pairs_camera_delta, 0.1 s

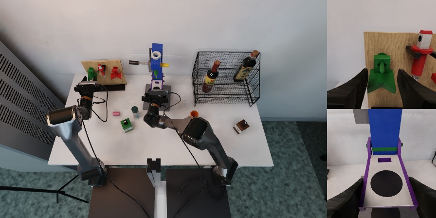R -40 -100 986, 7 -67 73, 100 7 -3, 65. L -406 -170 972, -6 -87 48, 100 -4 5, 43. Camera 965, 2 -46 -89

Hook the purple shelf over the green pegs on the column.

R: position x=+1 y=+1 z=+1 rotation rx=+0.1 ry=+0.0 rz=+0.1 grip=+29 | L: position x=+0 y=+0 z=+0 grip=-1
